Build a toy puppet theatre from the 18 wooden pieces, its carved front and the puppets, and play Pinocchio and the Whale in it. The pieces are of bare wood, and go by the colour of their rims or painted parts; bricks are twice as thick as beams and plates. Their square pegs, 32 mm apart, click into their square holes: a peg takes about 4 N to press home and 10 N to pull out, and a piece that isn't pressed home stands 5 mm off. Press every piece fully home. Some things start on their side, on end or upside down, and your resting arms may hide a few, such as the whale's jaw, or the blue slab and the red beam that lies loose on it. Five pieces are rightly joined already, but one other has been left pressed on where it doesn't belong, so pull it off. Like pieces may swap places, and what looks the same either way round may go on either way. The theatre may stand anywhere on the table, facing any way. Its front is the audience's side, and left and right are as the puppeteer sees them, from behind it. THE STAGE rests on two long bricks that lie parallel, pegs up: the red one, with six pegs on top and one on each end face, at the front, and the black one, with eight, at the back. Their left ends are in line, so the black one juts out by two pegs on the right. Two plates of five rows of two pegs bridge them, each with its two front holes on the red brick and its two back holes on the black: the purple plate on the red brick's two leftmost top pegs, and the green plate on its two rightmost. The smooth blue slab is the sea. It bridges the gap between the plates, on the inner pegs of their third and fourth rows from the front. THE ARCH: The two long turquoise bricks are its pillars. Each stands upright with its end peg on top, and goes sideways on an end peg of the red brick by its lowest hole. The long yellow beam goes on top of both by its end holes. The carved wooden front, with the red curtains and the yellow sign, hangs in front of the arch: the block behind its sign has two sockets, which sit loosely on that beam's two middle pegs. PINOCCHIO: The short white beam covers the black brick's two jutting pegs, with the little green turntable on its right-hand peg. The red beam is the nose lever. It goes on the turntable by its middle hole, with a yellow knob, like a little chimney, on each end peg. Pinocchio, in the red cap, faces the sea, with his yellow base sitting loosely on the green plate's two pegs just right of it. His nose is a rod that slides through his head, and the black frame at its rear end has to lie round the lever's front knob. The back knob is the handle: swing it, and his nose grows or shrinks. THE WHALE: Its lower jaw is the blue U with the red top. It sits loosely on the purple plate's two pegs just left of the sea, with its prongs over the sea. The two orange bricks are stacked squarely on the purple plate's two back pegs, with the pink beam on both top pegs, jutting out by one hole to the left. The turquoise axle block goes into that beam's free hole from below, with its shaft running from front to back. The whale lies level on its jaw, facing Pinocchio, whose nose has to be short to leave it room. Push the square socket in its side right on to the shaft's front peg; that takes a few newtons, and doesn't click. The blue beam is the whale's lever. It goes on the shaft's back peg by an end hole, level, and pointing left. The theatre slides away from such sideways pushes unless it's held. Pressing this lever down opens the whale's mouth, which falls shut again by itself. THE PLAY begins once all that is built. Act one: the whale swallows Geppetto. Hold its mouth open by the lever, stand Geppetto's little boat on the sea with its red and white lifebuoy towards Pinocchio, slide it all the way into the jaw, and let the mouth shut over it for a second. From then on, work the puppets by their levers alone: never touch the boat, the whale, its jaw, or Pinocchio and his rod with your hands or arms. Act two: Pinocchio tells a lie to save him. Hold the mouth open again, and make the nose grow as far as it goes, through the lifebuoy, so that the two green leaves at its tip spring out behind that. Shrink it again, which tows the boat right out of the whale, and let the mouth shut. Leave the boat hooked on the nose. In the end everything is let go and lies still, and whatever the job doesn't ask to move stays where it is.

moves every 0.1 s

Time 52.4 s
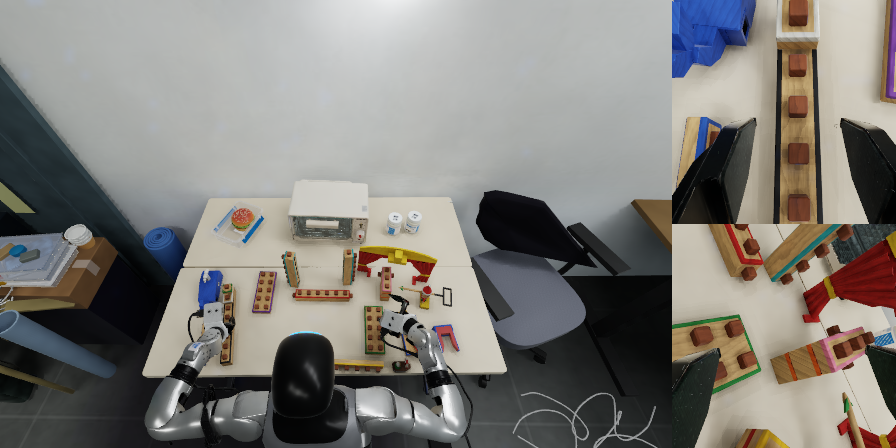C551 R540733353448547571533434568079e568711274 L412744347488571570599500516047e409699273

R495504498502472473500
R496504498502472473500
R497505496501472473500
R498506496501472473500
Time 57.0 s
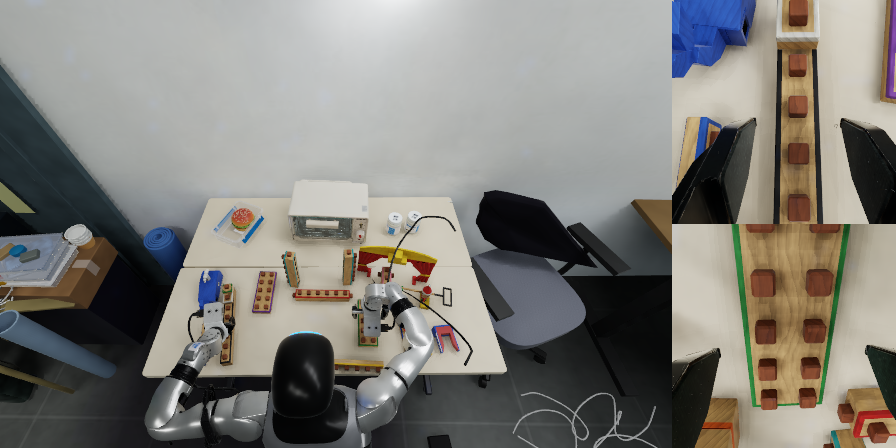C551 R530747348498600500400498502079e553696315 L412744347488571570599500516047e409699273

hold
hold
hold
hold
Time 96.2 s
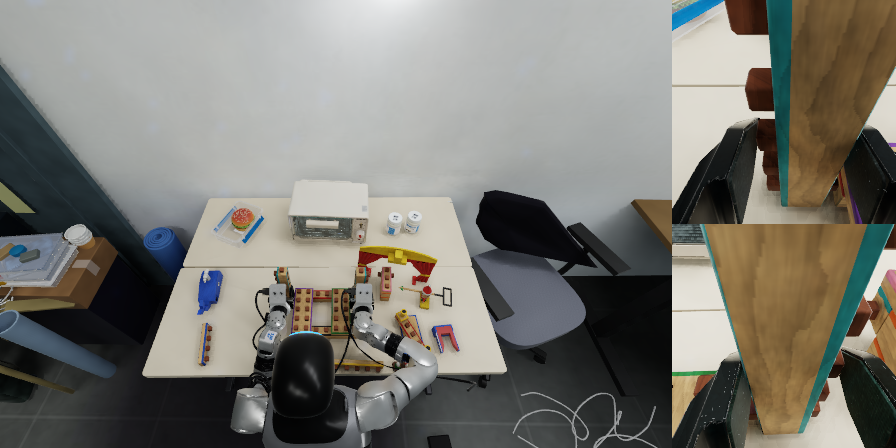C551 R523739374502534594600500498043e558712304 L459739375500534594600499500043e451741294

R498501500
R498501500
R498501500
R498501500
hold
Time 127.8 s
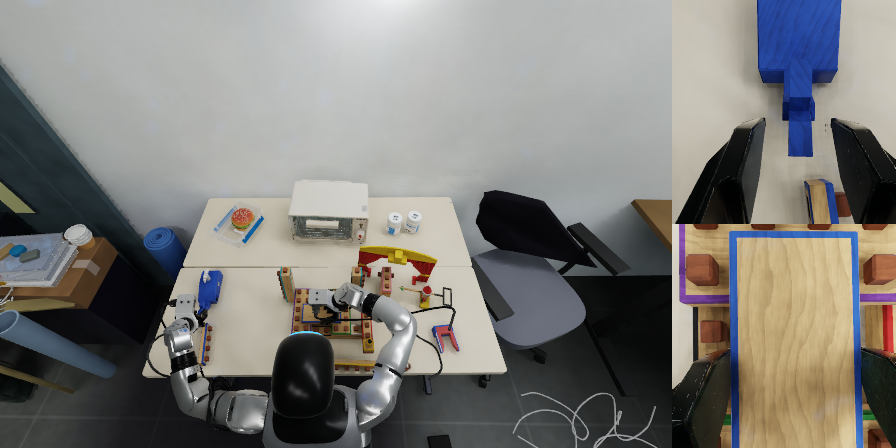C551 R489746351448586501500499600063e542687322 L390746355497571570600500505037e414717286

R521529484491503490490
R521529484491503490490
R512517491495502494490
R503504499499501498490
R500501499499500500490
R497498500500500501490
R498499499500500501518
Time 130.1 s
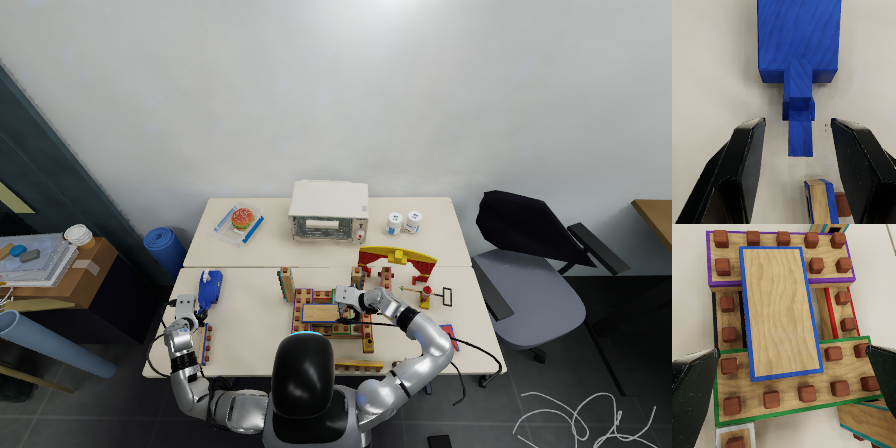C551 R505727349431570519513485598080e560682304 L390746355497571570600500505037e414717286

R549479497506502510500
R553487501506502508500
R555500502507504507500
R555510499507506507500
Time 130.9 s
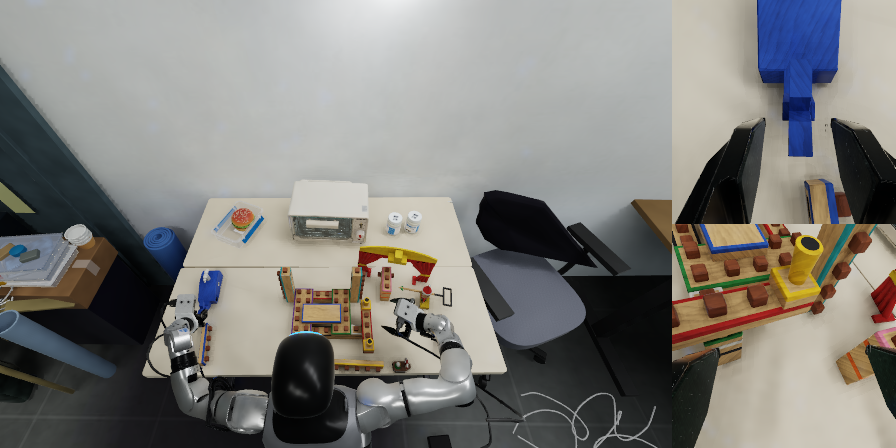C551 R542731345428552545543483589080e568684287 L390746355497571570600500505037e414717286

R543506492481527523500
R544508491478527525500
R550510490484530523500
R556513489490534520500
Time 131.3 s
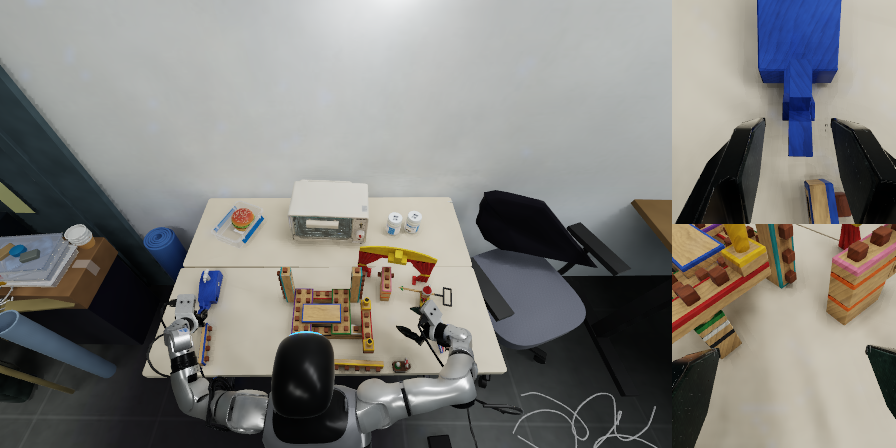C551 R557735342431545557570518569080e568686286 L390746355497571570600500505037e414717286

R562516487498537507500
R559506495507537495500
R550487512515530486500
R544490510513526484500
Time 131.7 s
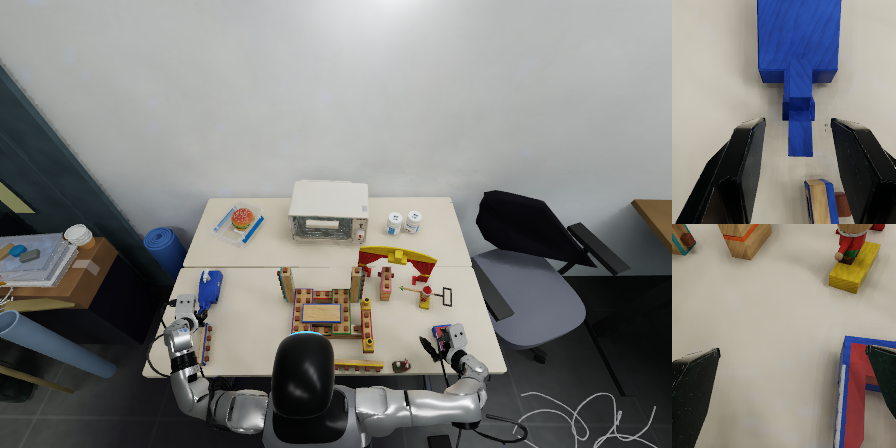C551 R578743336464548580593514533080e570689278 L390746355497571570600500505037e414717286

R538498502506521486500
R535506493501518488500
R528509490498514491500
R523509488497511493500
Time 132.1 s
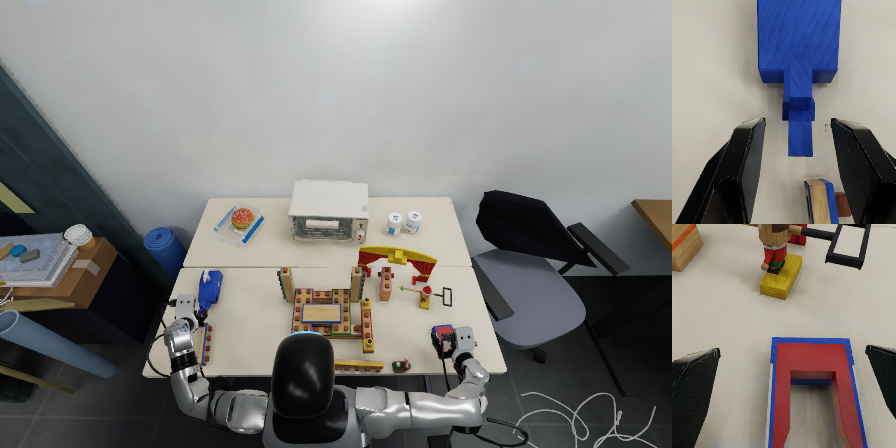C551 R588743337486546588599502515080e570689276 L390746355497571570600500505037e414717286

R515509488496506495500
R509507490496503497500e500502493
R506506491496502498500e500501494
R504503494497501499500
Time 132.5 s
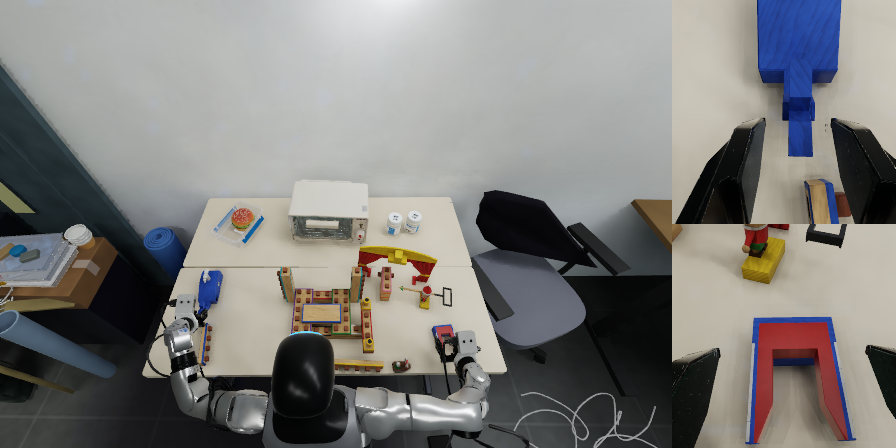C551 R590744335491548587599500511080e570690275 L390746355497571570600500505037e414717286

R503501498
R503504495
R503504495497501499500
R502503495
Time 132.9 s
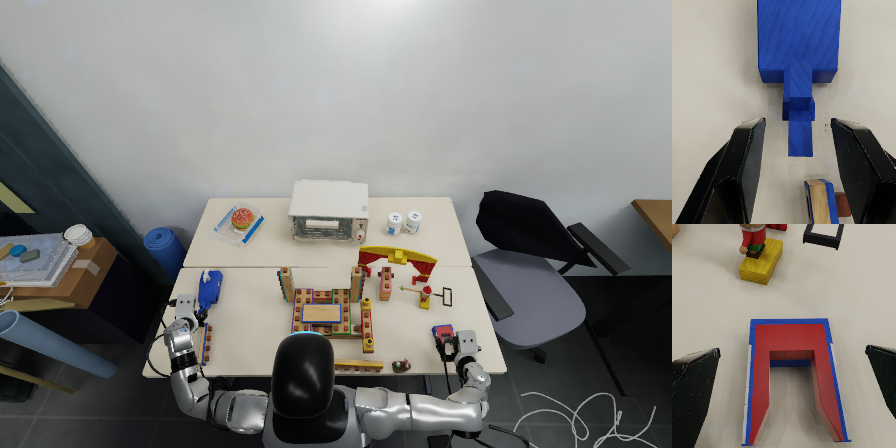C551 R591744334491549587599499510080e570690275 L390746355497571570600500505037e414717286

R501502497
hold
hold
hold
R500494505501495497500
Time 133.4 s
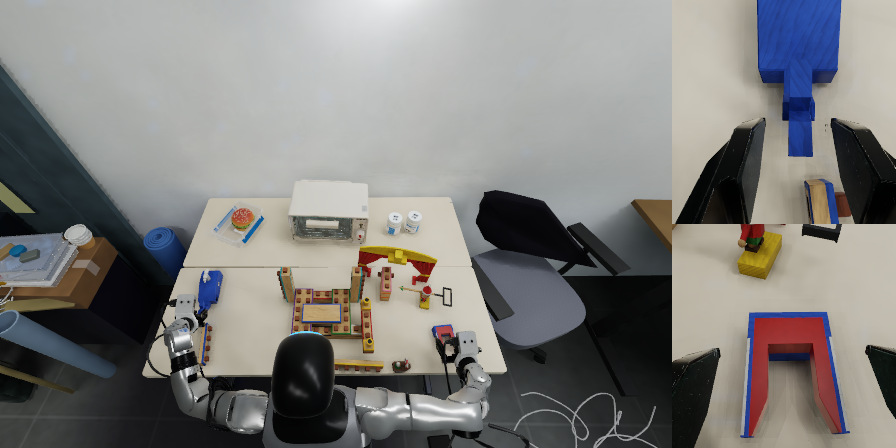C551 R591745334492550586599499511080e570690275 L390746355497571570600500505037e414717286

R499488509501490495500
R497478515498485496500
R495471517495482500500
R496473517485490504500e497485514
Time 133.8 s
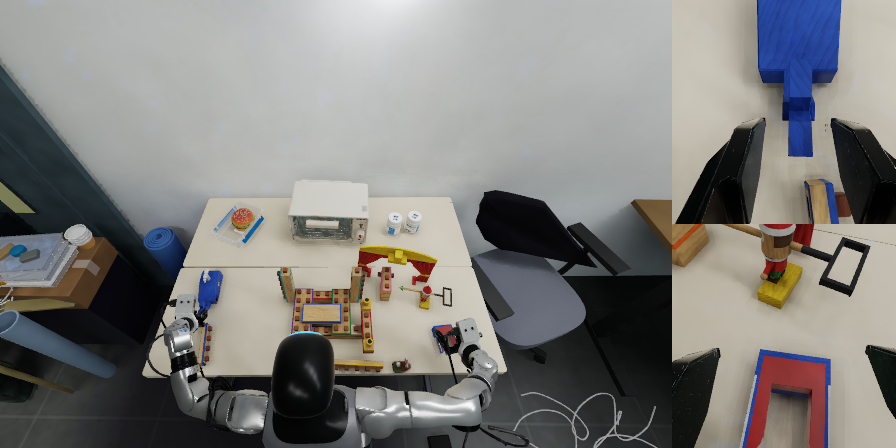C551 R589737340478552582596497528080e570688278 L390746355497571570600500505037e414717286

R498481512475499507500
R500500504471507502500
R505513499473511496500
R508526491475512492500
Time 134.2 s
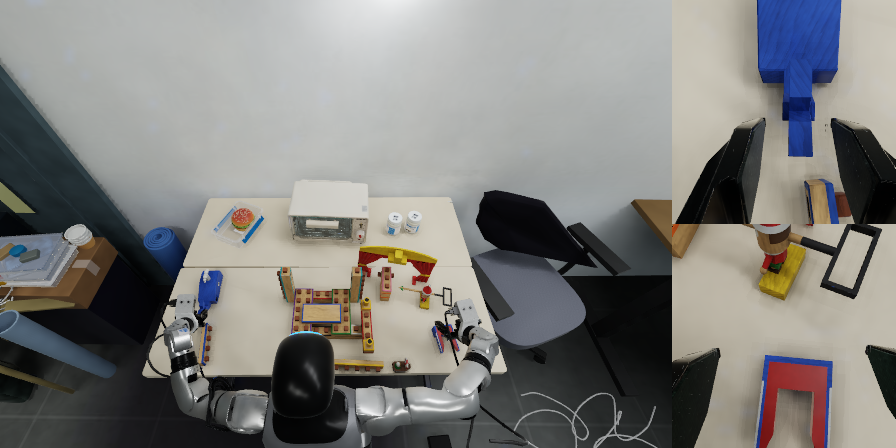C551 R589735343482573566598506521080e569685282 L390746355497571570600500505037e414717286

R506528491480511491500
R506528488483509492500
R503522491488506493500
R503511496493503495500
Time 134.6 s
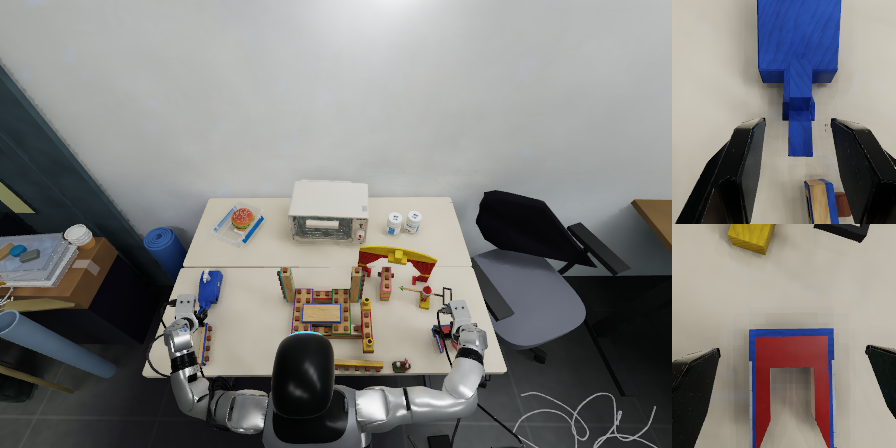C551 R590744340494585552599500511080e569688283 L390746355497571570600500505037e414717286

R501505498497501498500
hold
hold
hold
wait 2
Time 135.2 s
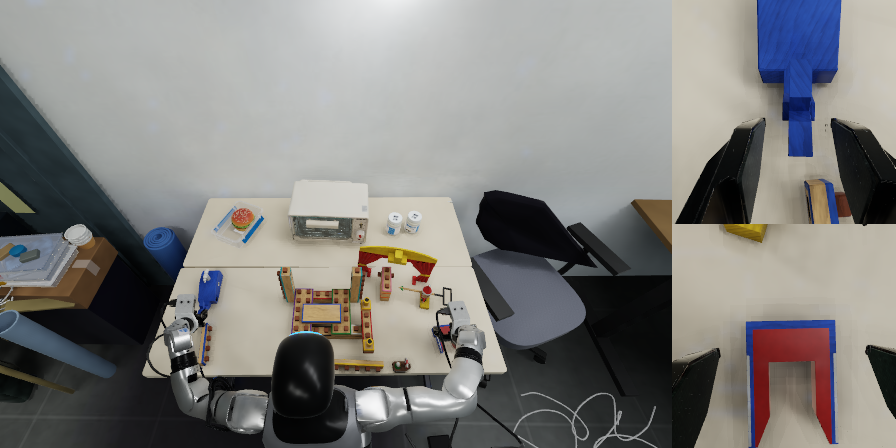C551 R591745340495586551600500510080e569688283 L390746355497571570600500505037e414717286

R500498501
R500498501
hold
hold
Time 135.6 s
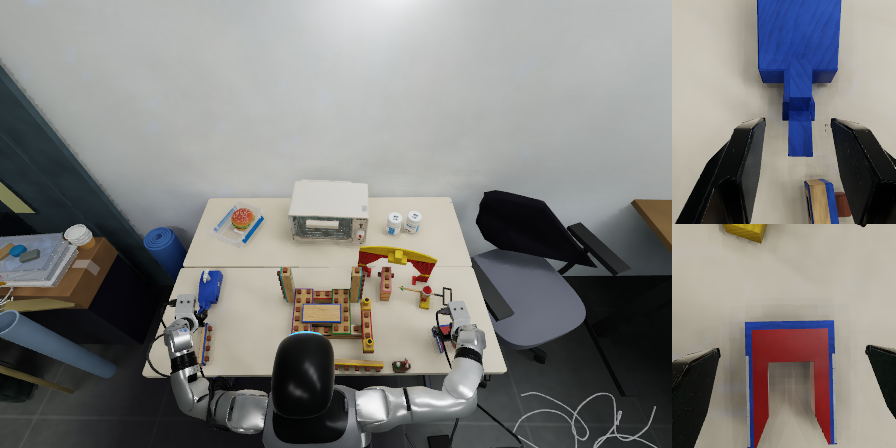C551 R591745340496586551599499510080e569689283 L390746355497571570600500505037e414717286

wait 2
R500508503
R500517507
R501522507
R503524502497501498500
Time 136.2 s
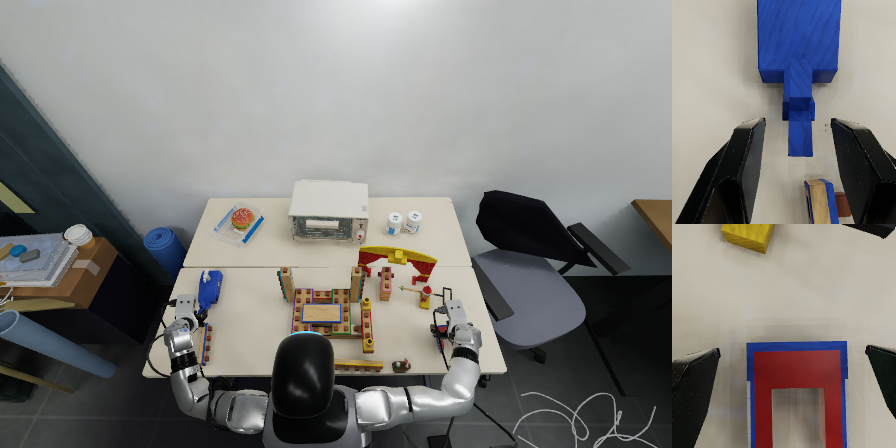C551 R590750343494585553599500511080e570694285 L390746355497571570600500505037e414717286

R503518501497501498500
R501514502
R501510500
R500508499
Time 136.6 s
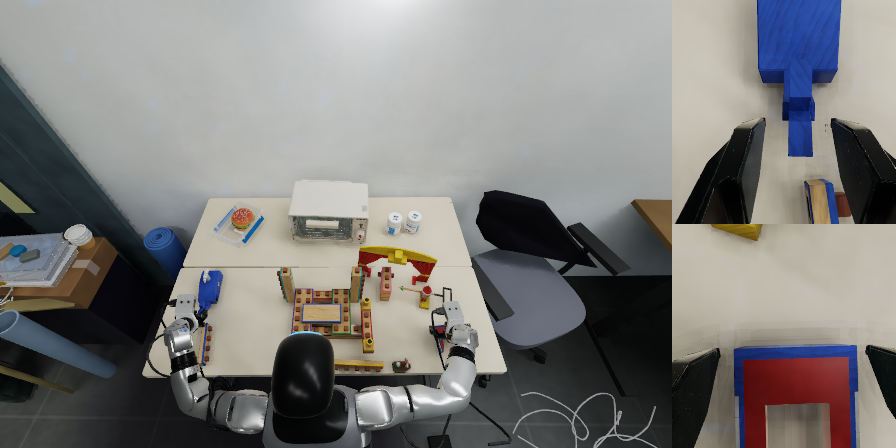C551 R590754344496586551600499510080e569697286 L390746355497571570600500505037e414717286

R500504500499499500466
R499503500500499500466
R498502500500499500479
R498502500500499501487
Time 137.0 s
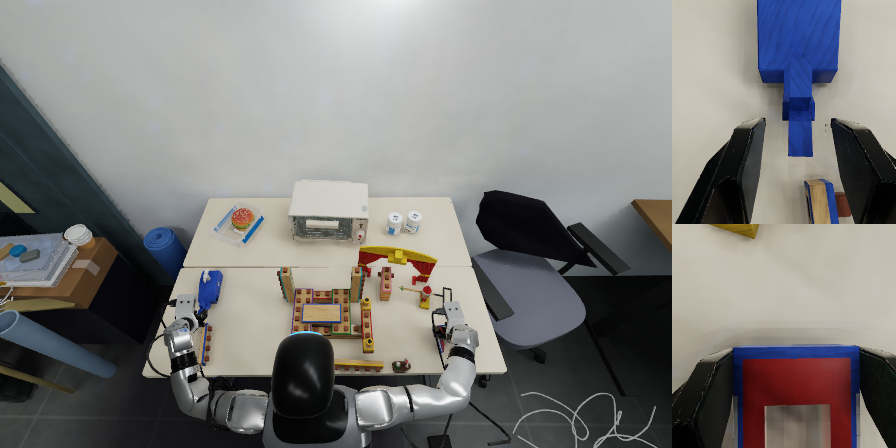C551 R591754344496586551599498510060e569697287 L390746355497571570600500505037e414717286

R499503499499500500487
R498503499499500501487
R498493500
R498484499
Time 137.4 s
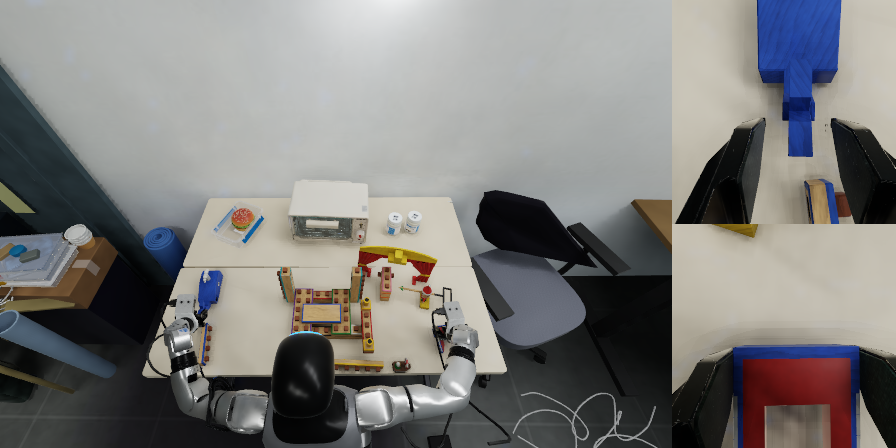C551 R591754343496587550599499510060e569697287 L390746355497571570600500505037e414717286

R497479499498496497490
R496477502498493493490
R483477502493484491490
R471475501489477490490
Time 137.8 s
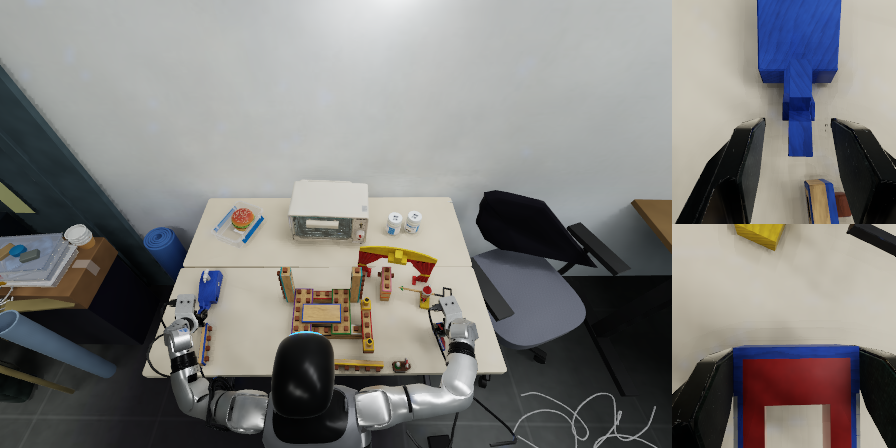C551 R587746344497589545597492523060e569691286 L390746355497571570600500505037e414717286

R453473498488474497490
R439476494487474505490
R430475494489476510490
R429474494491477512490
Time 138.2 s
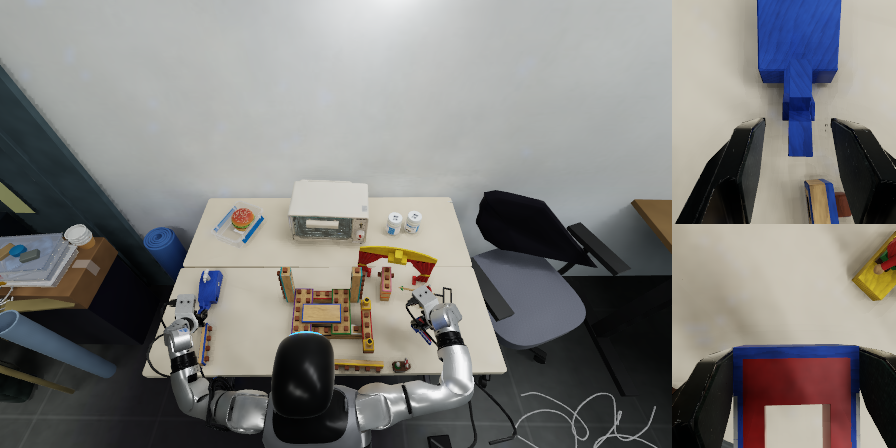C551 R565736343479593530585502553060e568687289 L390746355497571570600500505037e414717286

R429474493493477512490
R429474494494477512490
R430474494495477512490
R431475493496477511490
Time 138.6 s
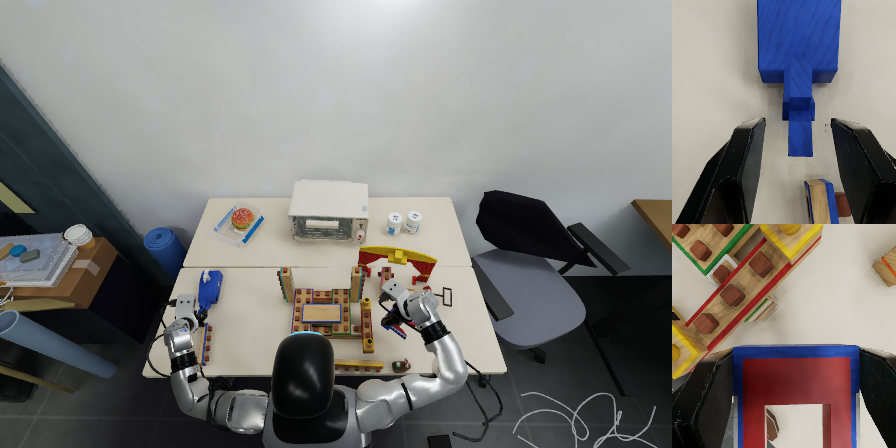C551 R538726341457589516564518574060e566688296 L390746355497571570600500505037e414717286

R435481493496477510490
R438486494497477510490
R439495500501476508490
R437500505505475507490
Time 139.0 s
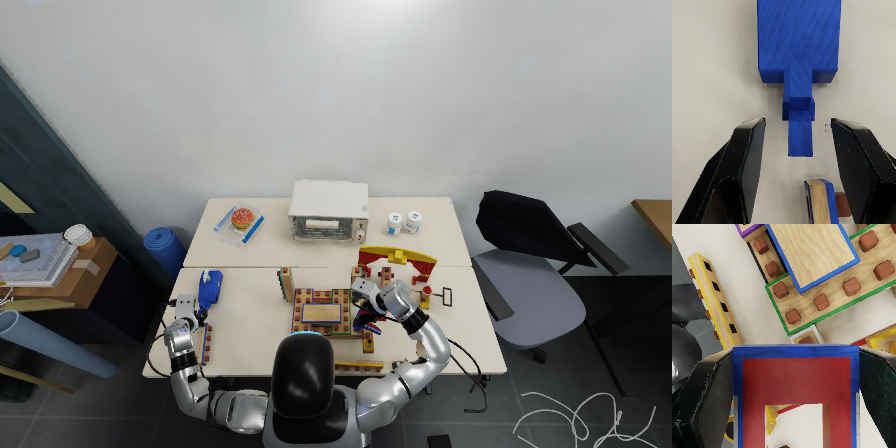C551 R515723339445583498537526589060e559691308 L390746355497571570600500505037e414717286

R435506512510476506490
R434509517514478506490
R433511521516482506490
R430511523517485506490
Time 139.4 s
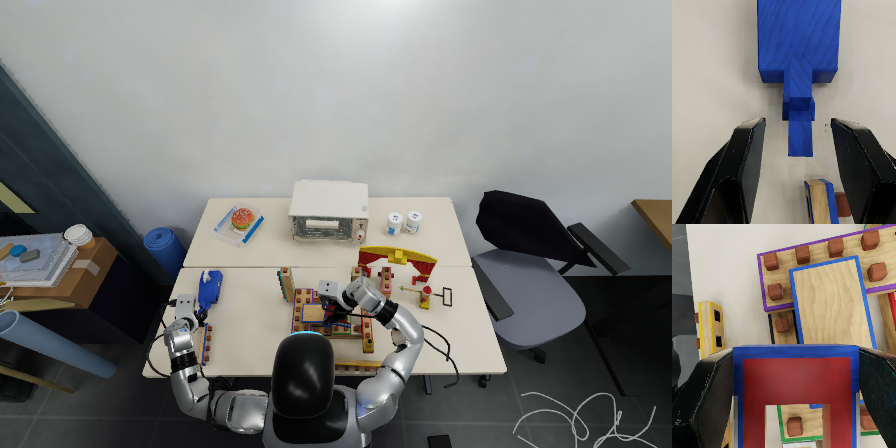C551 R491728343440579493510516598060e546698319 L390746355497571570600500505037e414717286

R433511523516489504490
R437511522515492501490
R454512518511496493490
R467513515508498486490
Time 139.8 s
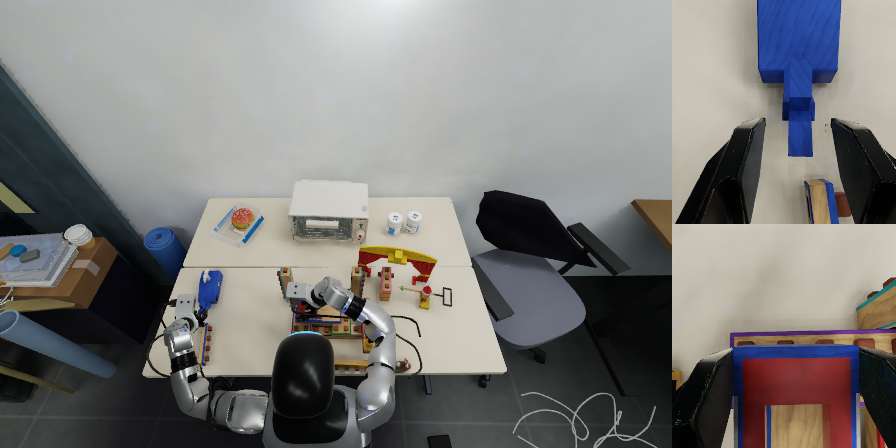C551 R470734349442581498500503600060e530700325 L390746355497571570600500505037e414717286

R485515511505500488490
R494516506503501492490
R499508503502500497490
R496501500
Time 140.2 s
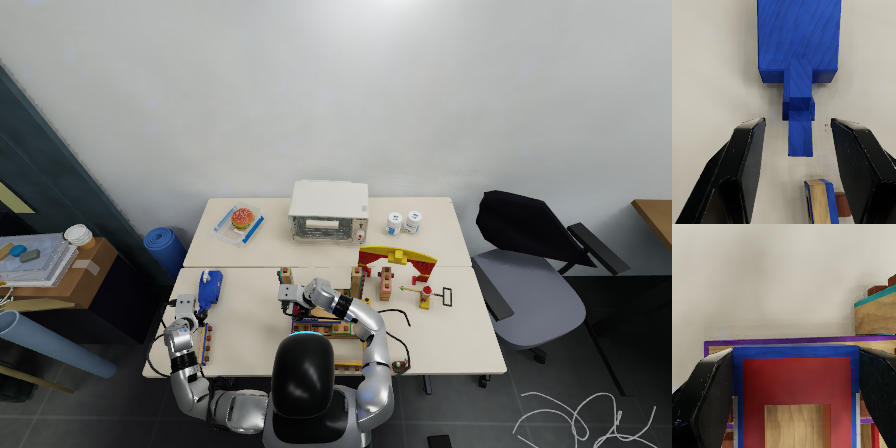C551 R468739350450586500502501600060e524700325 L390746355497571570600500505037e414717286

R496498500
R496497500
R496496500
R496496500
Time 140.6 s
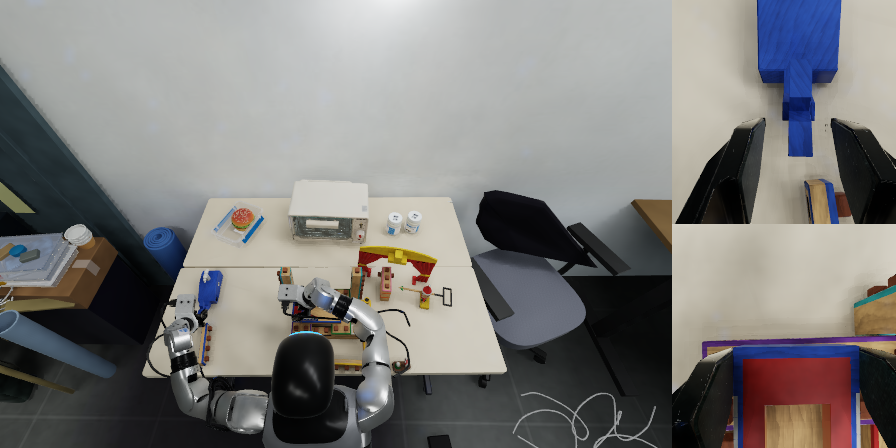C551 R468739350450586500502501600060e524700325 L390746355497571570600500505037e414717286

R497496500
R498496500
R498497500
R498498500
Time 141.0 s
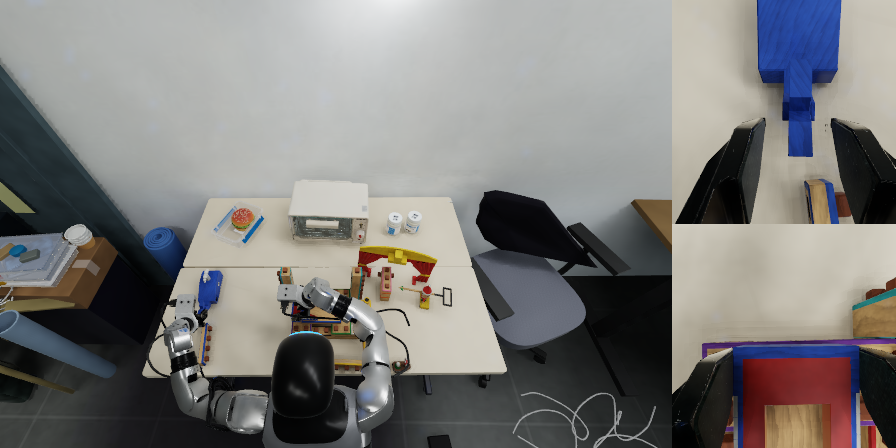C551 R468739351450586501501500600060e523699325 L390746355497571570600500505037e414717286

hold
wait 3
R501500501
R501501501500499501490
R501502501
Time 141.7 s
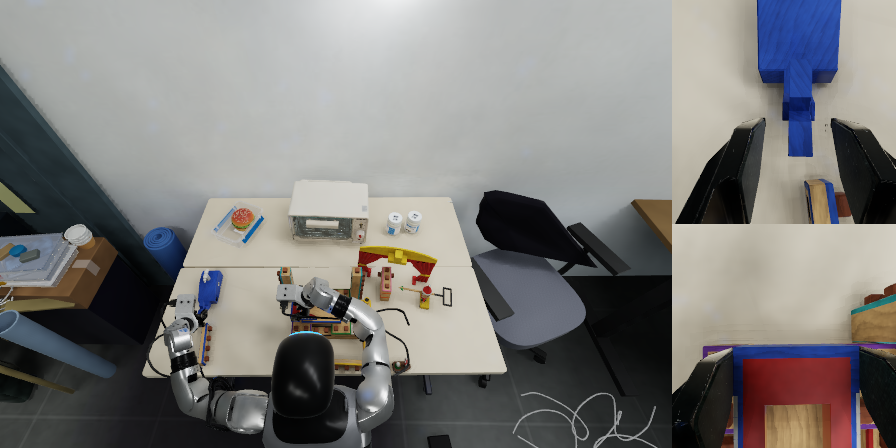C551 R467738351449586501500499600060e523699325 L390746355497571570600500505037e414717286

R502503501
R503505501
R503505500
R503505500
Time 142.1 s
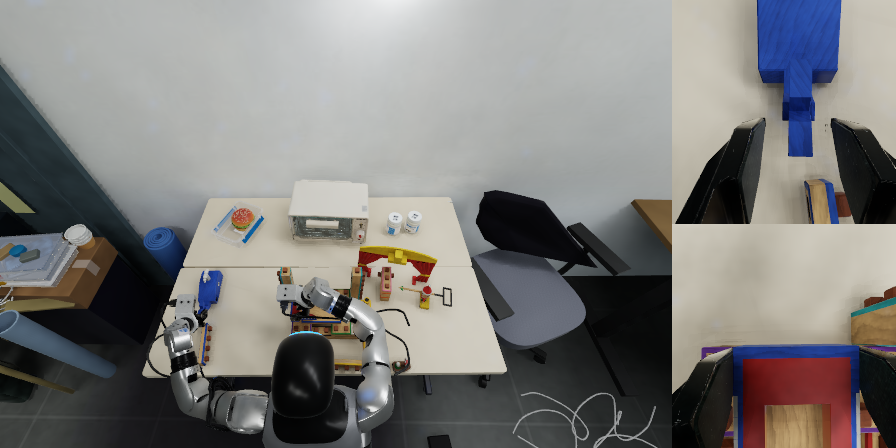C551 R467739351448586500499499600060e523700325 L390746355497571570600500505037e414717286

R502504500
R502503500
R502503500
R502503500
R502502500
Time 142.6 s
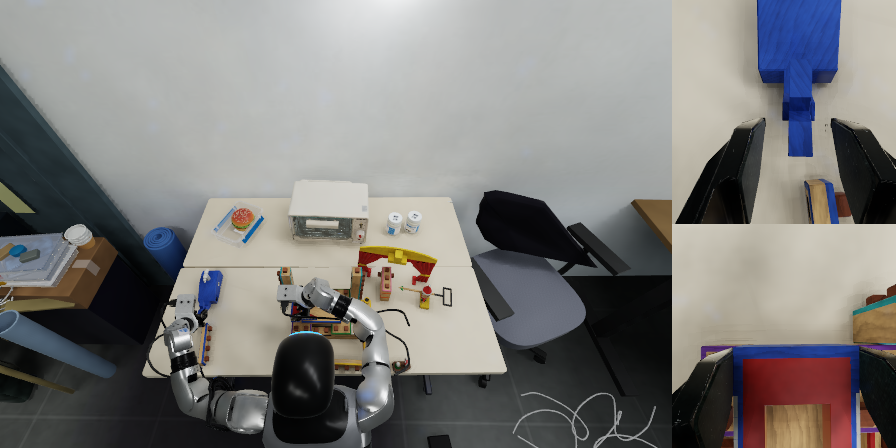C551 R467739351449586500499499600060e523700325 L390746355497571570600500505037e414717286

R501502500
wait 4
R501501500
R501503500
R502504499500501499490
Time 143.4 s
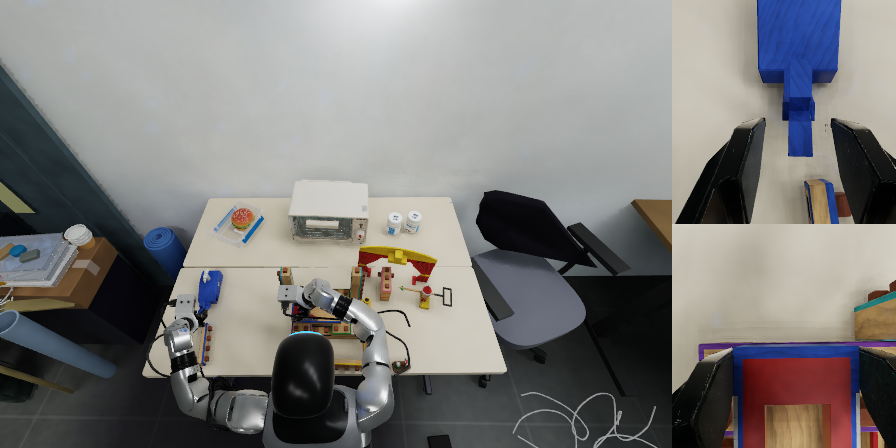C551 R467740351449586500500500600060e524700325 L390746355497571570600500505037e414717286

R501505498
R502506498499501498490
R503507498
R503508498497501498490
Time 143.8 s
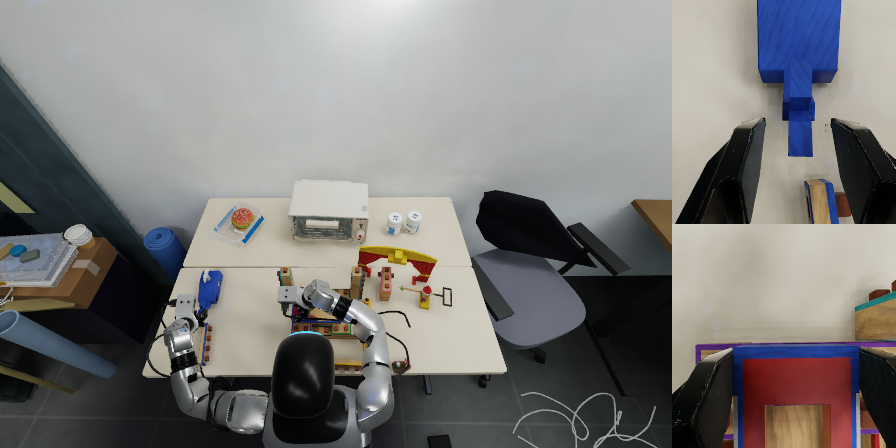C551 R467741351449586501500499600060e524701325 L390746355497571570600500505037e414717286

R504509498497501498490
R504510498497501498490
R504510498
R503508498
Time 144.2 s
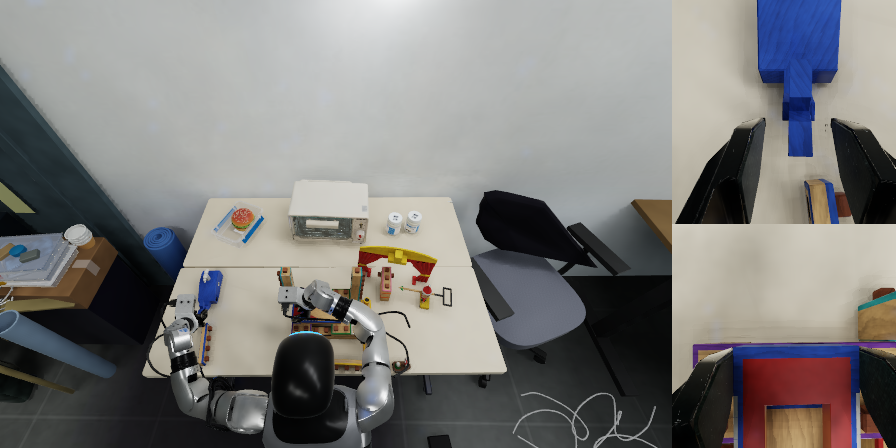C551 R467742351449586500500499600060e524701325 L390746355497571570600500505037e414717286

R503508497
R504508497
R503507497
R504508497498501498490
R504508497498501498490
R503508497498501498490
R504508497498501498490
R504508497498501498490
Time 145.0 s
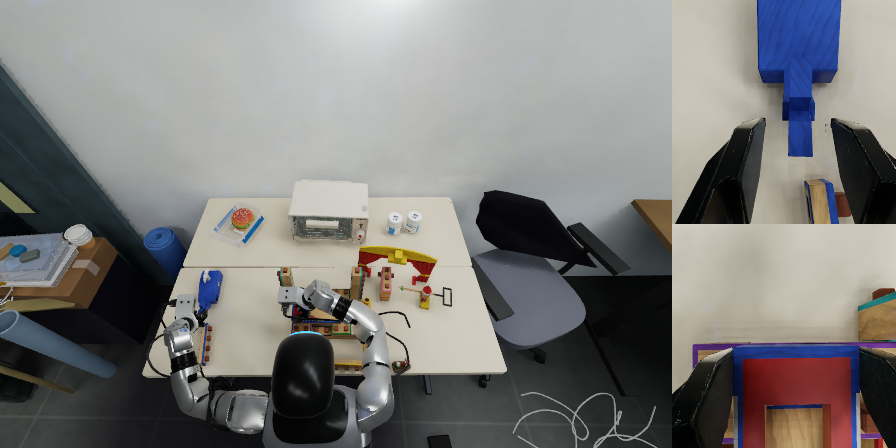C551 R467742351449586501500499600060e524701325 L390746355497571570600500505037e414717286

R501503499499500499490
R499498500500500500490
R499499500500500500518
R499500499500500500518
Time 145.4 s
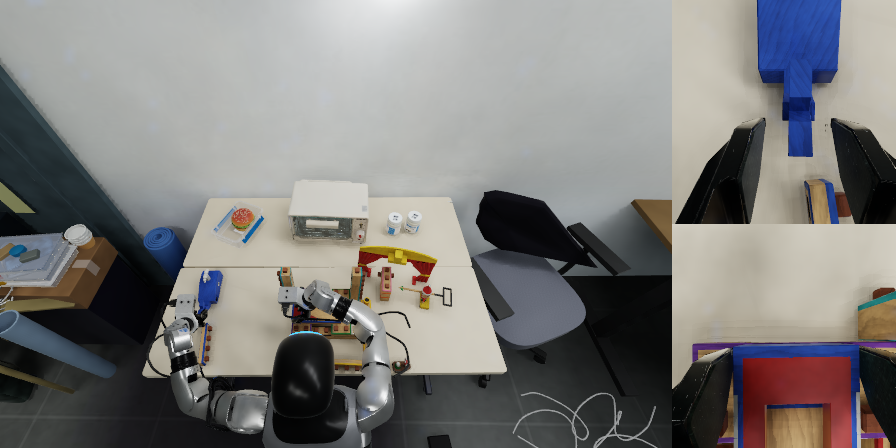C551 R467742351449586501500499600069e524701325 L390746355497571570600500505037e414717286

R499499500500500500512
hold
hold
hold
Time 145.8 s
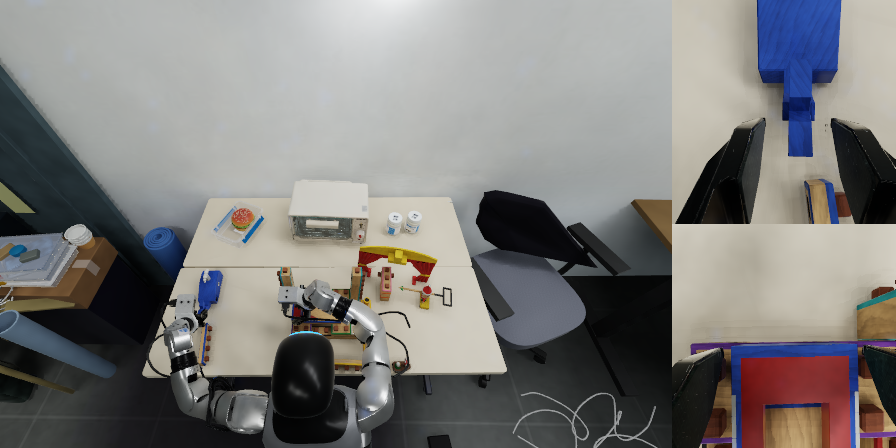C551 R467742351449586501500499600076e524701325 L390746355497571570600500505037e414717286

hold
R502491499
R506483499
R508477498
R508477498
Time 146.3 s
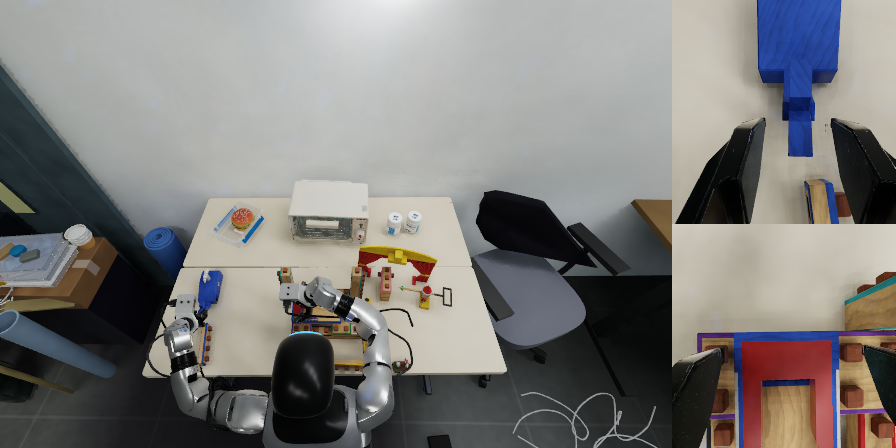C551 R470737352450586502500497600076e526699325 L390746355497571570600500505037e414717286

R510478496499503509500
R513478496500506516500
R529476493501513521472
R543472490501518521472
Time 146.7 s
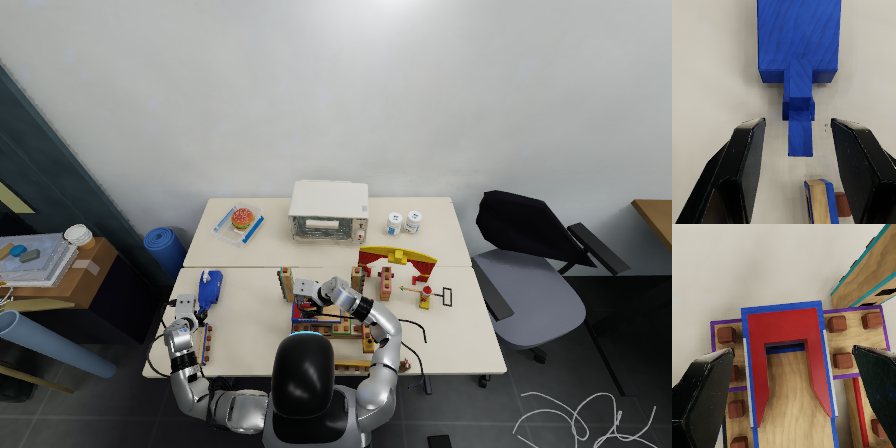C551 R479730351437577509513500599057e538702322 L390746355497571570600500505037e414717286

R557473489501522516484
R562474489501524511500
R565478494501527506500
R566481498501530503500
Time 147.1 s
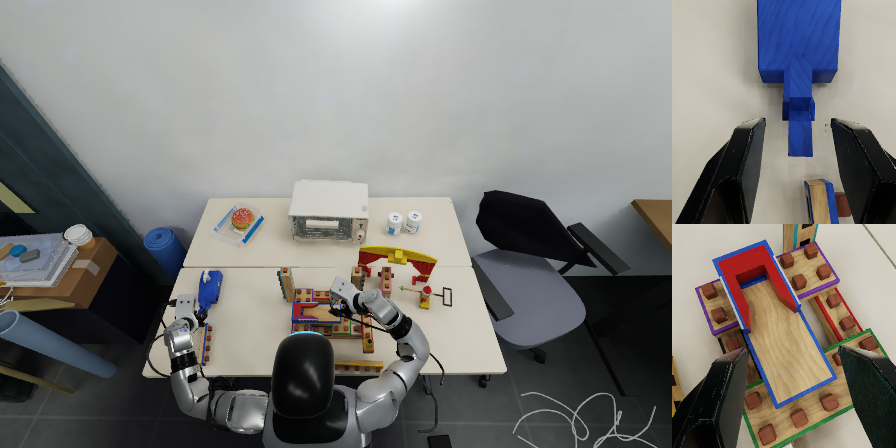C551 R502723350435569531545502589049e554706311 L390746355497571570600500505037e414717286

R564484506501532502500
R562488512501533502500
R561493521501536504500
R559497528502538507500
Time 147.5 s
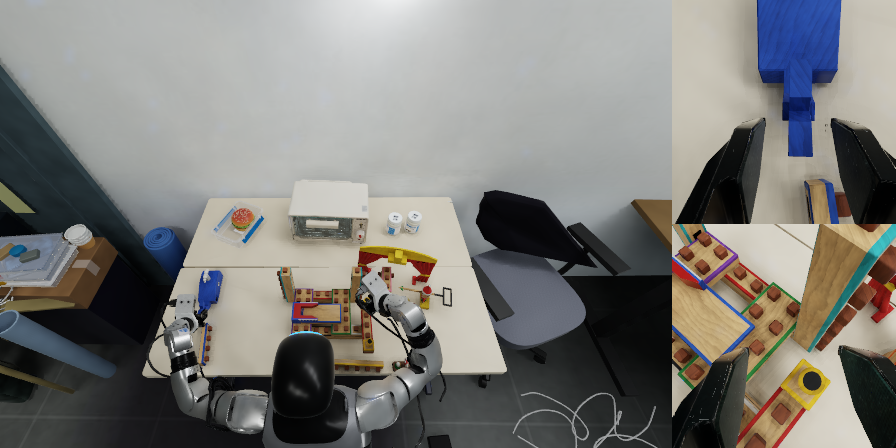C551 R524719357453566558578501563049e560707305 L390746355497571570600500505037e414717286

R558505532502539505500
R557511534502540501500
R547522530499537497500
R537529526496534495500e486513509
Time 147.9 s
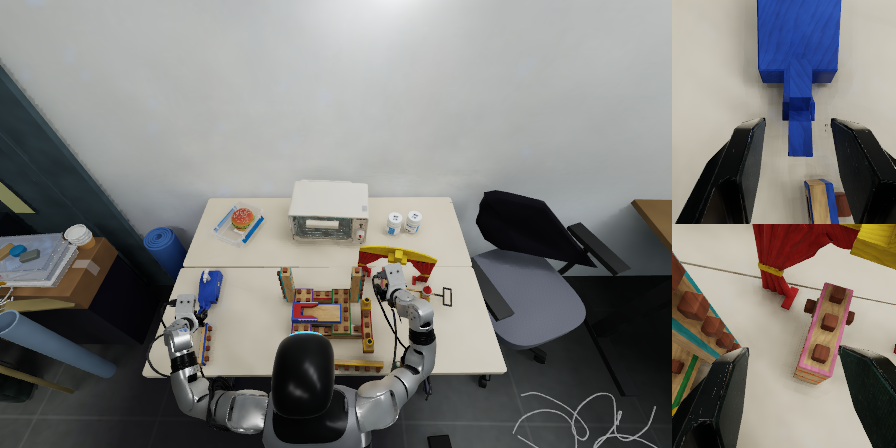C551 R541723369484565575598501521049e557712306 L390746355497571570600500505037e414717286

R524528520495528496500e487510509
R513525516494523498500
R503520511495516500500
R503514507496513500500
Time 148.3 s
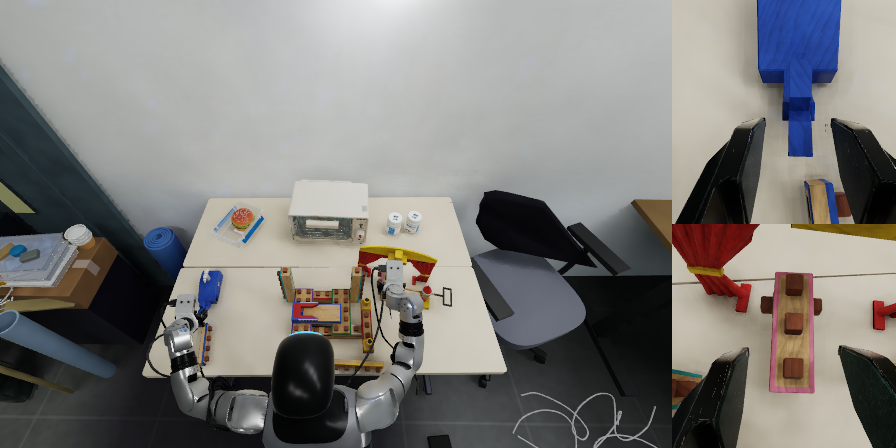C551 R546731375505569572600500494049e552715309 L390746355497571570600500505037e414717286

R503508502497507499500e500499500
R501504500499503499500e504497498
R499502499
R497503499
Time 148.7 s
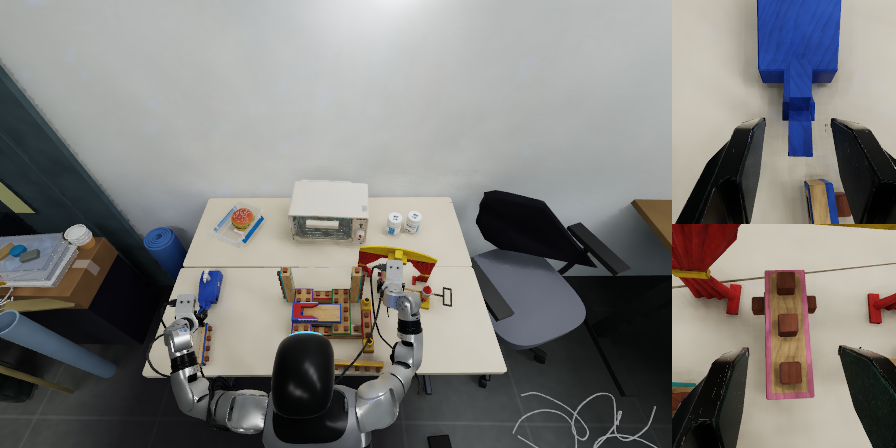C551 R546733376509570571599499489049e551715310 L390746355497571570600500505037e414717286

R499502499
R499502499
hold
hold
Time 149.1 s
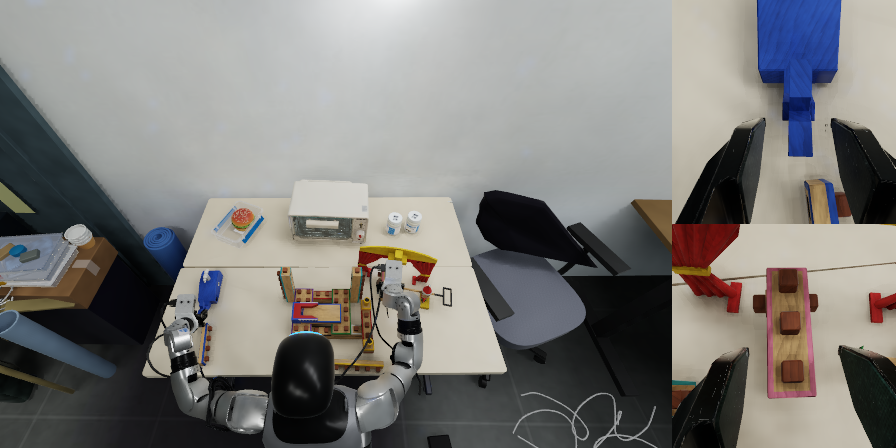C551 R546733376509570571599499489049e551715310 L390746355497571570600500505037e414717286

hold
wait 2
R501507505
R502515510
R504519512
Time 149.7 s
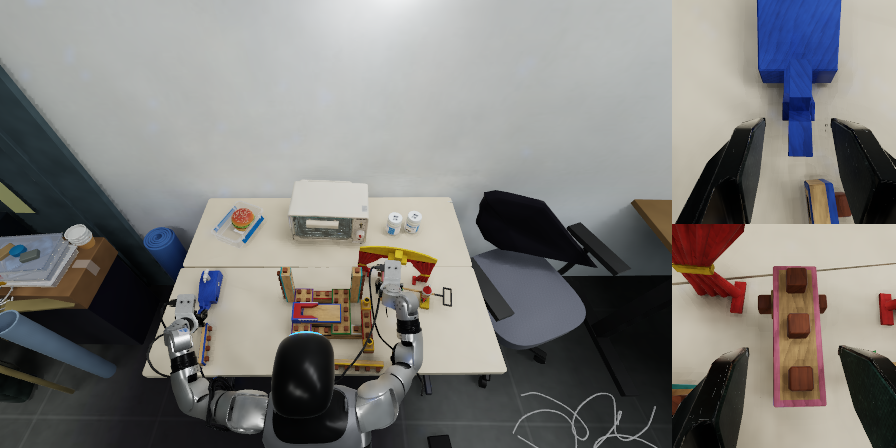C551 R545736377507570571600500490049e551716309 L390746355497571570600500505037e414717286

R505519512
R504514509
R504511507
R502506505
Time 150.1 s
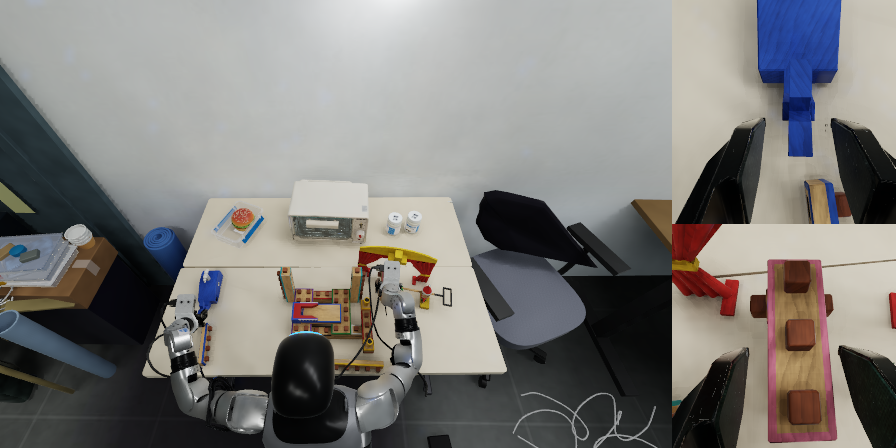C551 R546741380508570571599499490049e551716309 L390746355497571570600500505037e414717286

R502504504
R501501503501500500469
R500500502501500500469
R500499501501500500481
